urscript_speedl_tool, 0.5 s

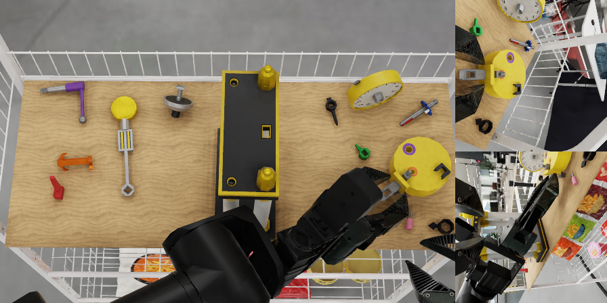R 228 837 185, -72 34 61, -65 -1 -76, 28. L 233 978 313, 68 51 53, 61 0 -79, 28. Camera 1025, 0 94 35, 100 0 0

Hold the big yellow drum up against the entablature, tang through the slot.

speedl(in_tool([0.000, 0.000, 0.000, 0.00, 0.00, 0.00]), a=5) # right
rq_move(179) # right
speedl(in_tool([0.030, 0.000, -0.032, 0.00, 0.00, 0.00]), a=5) # left
rq_move(239) # left
